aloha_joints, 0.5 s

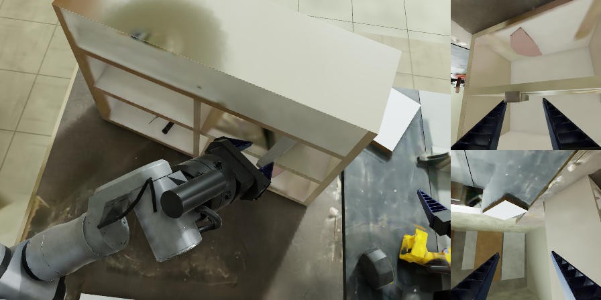R joints -12 -52 -31 -115 -72 76 80, 462 -367 203, 73 27 -63, -34 94 0, 78. L joints -55 33 -32 -112 39 71 -115, 500 -38 167, 59 -50 -64, 64 76 0, 55. Camera 195 45 829, 42 -2 -91, 11 -99 8
[-0.961, 0.583, -0.558, -1.949, 0.684, 1.245, -2.002, 0.53, -0.207, -0.912, -0.545, -2.014, -1.258, 1.331, 1.389, 0.75]

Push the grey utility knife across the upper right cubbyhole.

[-0.935, 0.546, -0.517, -1.955, 0.526, 1.350, -2.112, 0.54, -0.207, -0.912, -0.545, -2.014, -1.258, 1.331, 1.389, 0.76]
